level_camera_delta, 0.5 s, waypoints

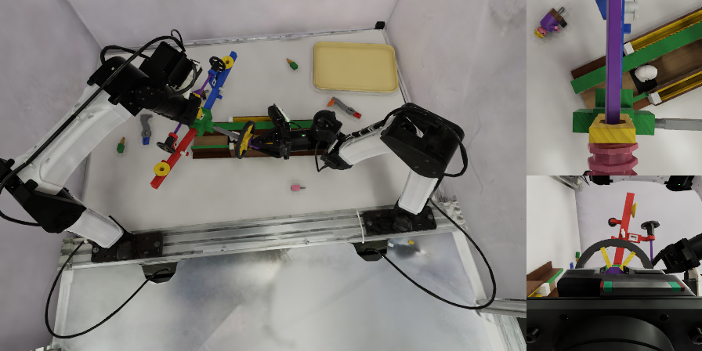R -30 702 358, -100 0 -9, 0 -100 1, 21. L -190 617 408, 13 91 40, 92 4 -39, 18. Camera 885, -1 93 36, 100 2 0

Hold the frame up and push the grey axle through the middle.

R498502499499500498479 L503503495498502499482
